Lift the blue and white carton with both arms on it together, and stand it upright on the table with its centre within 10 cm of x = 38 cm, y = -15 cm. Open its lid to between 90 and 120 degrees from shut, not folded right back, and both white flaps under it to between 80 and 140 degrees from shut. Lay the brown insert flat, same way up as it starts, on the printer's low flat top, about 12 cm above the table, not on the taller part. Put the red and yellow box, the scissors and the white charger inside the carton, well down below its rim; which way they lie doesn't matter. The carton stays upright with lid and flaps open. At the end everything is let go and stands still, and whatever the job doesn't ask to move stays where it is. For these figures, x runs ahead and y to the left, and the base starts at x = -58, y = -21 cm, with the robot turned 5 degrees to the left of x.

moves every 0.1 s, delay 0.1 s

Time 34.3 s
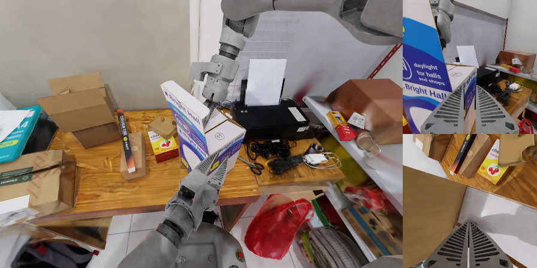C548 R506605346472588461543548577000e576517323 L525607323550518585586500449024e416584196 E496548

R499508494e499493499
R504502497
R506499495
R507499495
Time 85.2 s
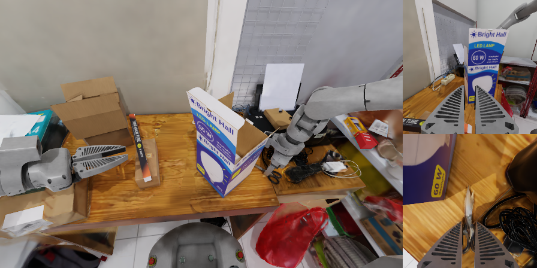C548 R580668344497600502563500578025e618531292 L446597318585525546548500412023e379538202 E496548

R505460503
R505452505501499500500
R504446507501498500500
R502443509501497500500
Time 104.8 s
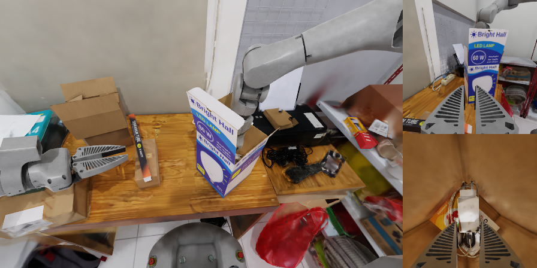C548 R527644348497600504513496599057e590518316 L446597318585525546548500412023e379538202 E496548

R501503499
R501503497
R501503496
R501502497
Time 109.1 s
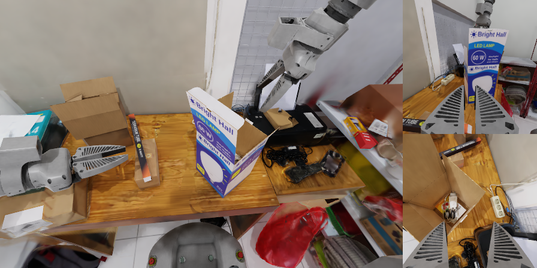C548 R548578361473595518515486598099e620498281 L446597318585525546548500412023e379538202 E496548

hold
hold
hold
hold
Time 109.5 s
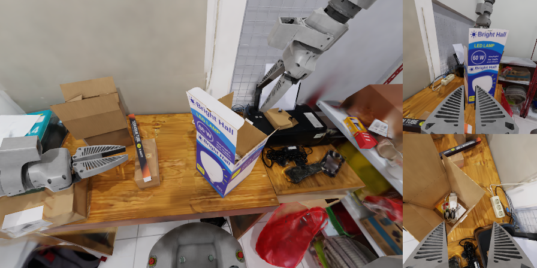C548 R548578361473595518515486598099e620498281 L446597318585525546548500412023e379538202 E496548

done
